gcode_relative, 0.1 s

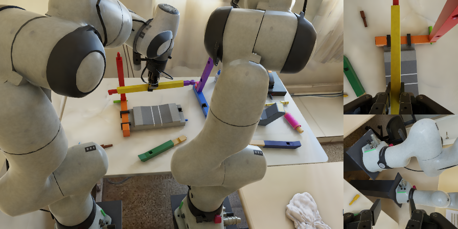R 289 -316 370, -70 52 -49, -32 39 87, 49. L 449 -53 238, 10 15 -98, 99 1 10, 15. Camera -317 -1 922, 66 -13 -74, -12 -99 7

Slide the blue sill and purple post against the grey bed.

T1 G91 G1 X-0.1 Y0.3 Z0.0 A0.0 B0.0 C0.0 S48.9
T2 G91 G1 X7.6 Y-4.2 Z-5.5 A0.5 B0.5 C0.6 S0.1
